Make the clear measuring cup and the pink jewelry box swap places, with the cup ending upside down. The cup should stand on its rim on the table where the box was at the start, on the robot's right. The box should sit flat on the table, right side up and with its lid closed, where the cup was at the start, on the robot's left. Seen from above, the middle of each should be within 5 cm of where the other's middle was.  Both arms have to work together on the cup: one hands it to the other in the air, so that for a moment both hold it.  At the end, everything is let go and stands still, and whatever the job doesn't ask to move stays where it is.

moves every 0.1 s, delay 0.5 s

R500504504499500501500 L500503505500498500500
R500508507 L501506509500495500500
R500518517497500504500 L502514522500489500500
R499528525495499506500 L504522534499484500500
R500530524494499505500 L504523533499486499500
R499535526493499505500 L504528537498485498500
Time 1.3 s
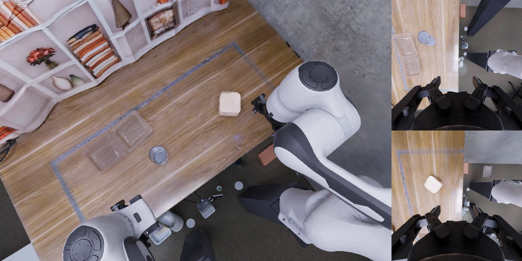C575 R552682302498600502558502419085e623600205 L453685227502600500558499418085e521601131

R497537527493499506500 L503529541498484498500
R495537528493498507500 L503528544499482498500
R495538531493498507500 L503529547499482498500
R495537533492499507500 L503530548498481497500
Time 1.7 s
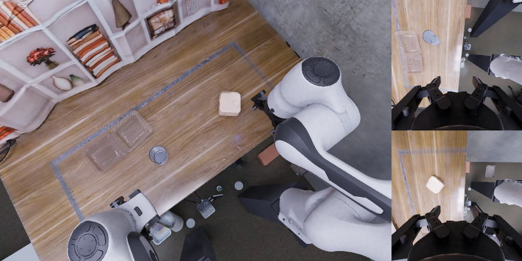C575 R552684306495600502558504419085e622599208 L453687231500600501565501424085e520599134

R494536534493499507500 L502530547498482497500
R493536535493499506500 L502531547499481497500
R493537536493498506500 L502532548499481498500
R494536535493498506500 L502531547499481498500
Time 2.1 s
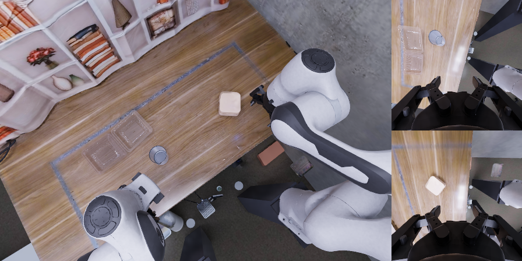C575 R552693313491600497559503419085e618596216 L454693240499600501574502433085e516596142

R494537537493498506500 L502531547499481498500
R495538538494499506500 L501531548499481498500
R495537538494499506500 L500531546499482498500
R495539538494499506500 L499532546498482499500
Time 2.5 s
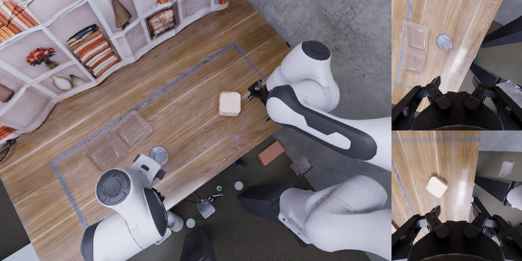C575 R553704322483598491559503419085e611593230 L455701254499600501586501448085e509593156

R495540539494499506500 L499533546498481500500
R496538537494498505500 L499532543498482500500
R497539537494498506500 L499533537499482500500
R497538536493498506500 L499532531499483500500
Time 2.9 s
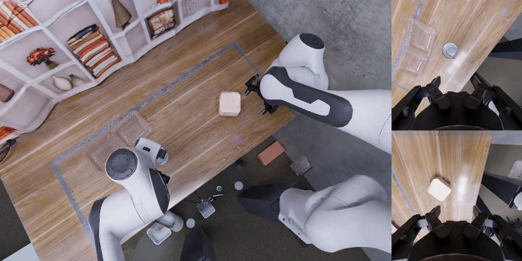C575 R552713331476596484560501420085e602593244 L457708266500600501594500465085e501592168

R498535534493498506500 L499531525499484500500
R499527526495499505500 L500523518499488500500
R497523523495499505500 L501520513499489500500
R496519519495499505500 L500518509499490501500
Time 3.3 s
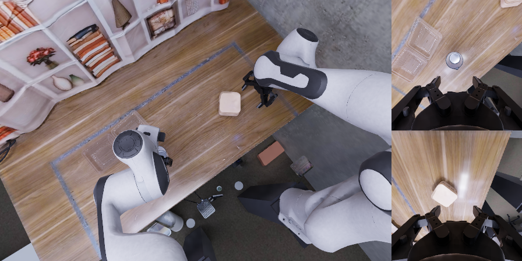C575 R551723341471594480560502420085e592596258 L457716278500600501599500483085e493594180

R495516516496499506500 L500516506499491501500
R495515515496499506500 L500516505499492501500
R495514513496499505500 L499515505499493501500
R495513511497499505500 L498514505499493501500
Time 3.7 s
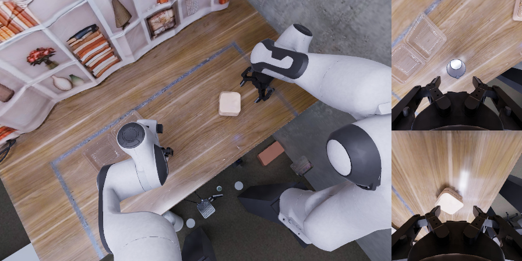C575 R552732350468591476560500420085e584602271 L457723283501600501600499498085e488597188

R495510508497499504500 L498512505499495501500
R495509507498499504500 L498512504499496501500
R495509507497499504500 L498512504500496501500
R495509508497499505500 L498512504500495502500
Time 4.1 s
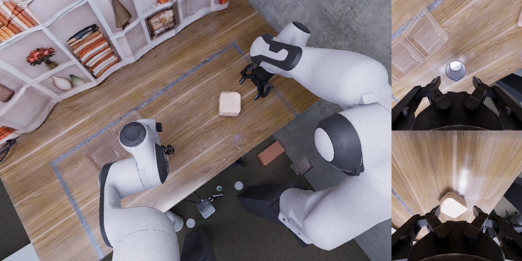C575 R552736354465590473561500420085e582606277 L458726284501600500600499506085e486598190

R496509507497500505500 L498512504499495502500
R497508506498500504500 L499511503499497501500
R497507504498500504500 L500510503
R496505502498499503500 L499509503
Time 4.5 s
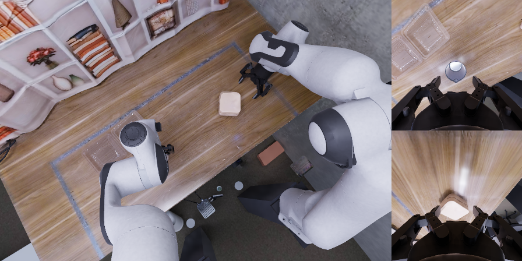C575 R552738356464589472561499421085e581609280 L458727285501600500599499511085e486599191

R495503501499499503500 L499508503
R495503501499499503500 L499508503
R496503501499500503500 L499507503
R497503501499500503500 L499505503
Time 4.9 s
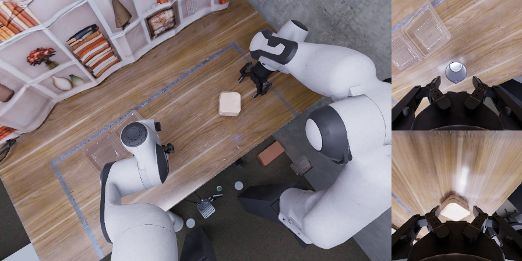C575 R552740358463588471561499421085e580610282 L458728285501600500599499514085e485599191

R499503501 L499503502
R500502501
hold
L500498500
